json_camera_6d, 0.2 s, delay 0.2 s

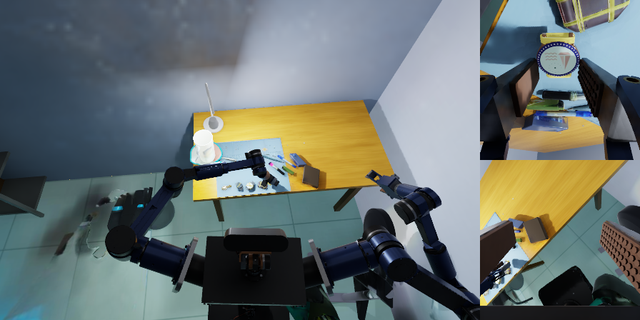R 563 93 1080, 3 -5 100, 74 68 2, 75. L 175 107 1417, 28 18 94, -77 -55 33, 38. Camera 1332, -2 -50 -87
{"right": {"position": [0.563, 0.093, 1.080], "rotation": [0.676, -0.735, -0.056, 0.736, 0.677, 0.017], "gripper": 0.075}, "left": {"position": [0.175, 0.107, 1.417], "rotation": [-0.581, 0.814, 0.018, -0.766, -0.554, 0.328], "gripper": 0.038}}

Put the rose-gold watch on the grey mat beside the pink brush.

{"right": {"position": [0.563, 0.093, 1.080], "rotation": [0.676, -0.735, -0.057, 0.737, 0.676, 0.017], "gripper": 0.075}, "left": {"position": [0.189, 0.120, 1.414], "rotation": [-0.593, 0.805, 0.022, -0.754, -0.565, 0.335], "gripper": 0.032}}
